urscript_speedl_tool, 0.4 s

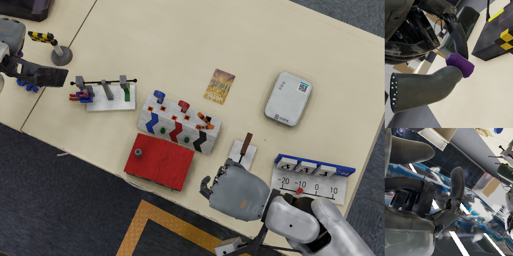R 53 986 181, -4 73 68, -100 -4 -2, 25, tips -47 149 34, -12 175 84, -19 121 31, -40 123 35, -59 115 34. L -391 1076 490, -35 94 3, -13 -2 -99, 15, tips 45 -121 82, 40 -144 117, 16 -111 61, -1 -116 67, -23 -112 66. Camera 1228, 0 96 28, 100 0 0

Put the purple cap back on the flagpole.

speedl(in_tool([0.000, 0.000, 0.000, 0.00, 0.00, 0.00]), a=5) # right
rq_move(145) # right
set_thumb([0.000, 0.000, 0.000]) # right
set_index([0.000, 0.000, 0.000]) # right
set_middle([0.000, 0.000, 0.000]) # right
set_ring([0.000, 0.000, 0.000]) # right
set_little([0.000, 0.000, 0.000]) # right
speedl(in_tool([0.050, -0.074, -0.026, -0.03, 0.01, -0.12]), a=5) # left
rq_move(255) # left
set_thumb([0.000, 0.000, 0.000]) # left
set_index([0.000, 0.000, 0.000]) # left
set_middle([0.000, 0.000, 0.000]) # left
set_ring([0.000, 0.000, 0.000]) # left
set_little([0.000, 0.000, 0.000]) # left
